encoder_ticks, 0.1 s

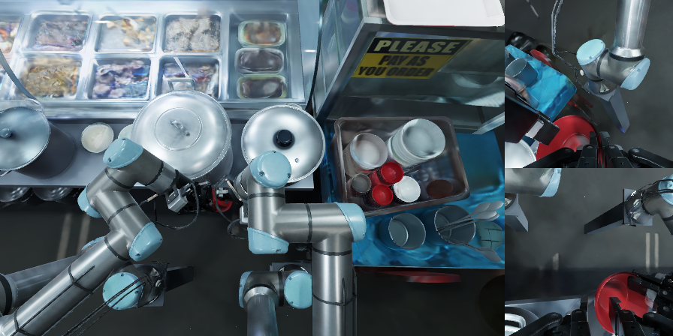R joints 91 -117 97 -70 -72 1, 269 -79 443, 0 31 -95, 0 95 31, 26. L joints 41 -111 107 -103 -126 -86, 246 -14 425, -29 -56 -77, -59 74 -32, 6. Camera 112 -132 1242, 30 -1 -95, -1 -100 0
3079,714,3150,1257,1233,2057,26,2520,787,3270,871,615,1068,6

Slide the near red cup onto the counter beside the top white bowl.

3069,717,3126,1280,1233,2046,26,2520,787,3270,871,615,1068,0
